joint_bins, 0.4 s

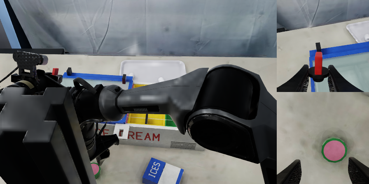R joints 68 117 -84 -2 55 43, 168 91 63, 10 9 -99, 45 -89 -3, 59. L joints -15 93 -32 -5 -31 9, 402 215 145, 90 -16 -40, -21 -97 -10, 25. Camera -157 -48 592, 75 2 -66, 3 -100 0

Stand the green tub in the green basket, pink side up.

128 129 126 128 129 127 152 128 128 128 128 128 128 37
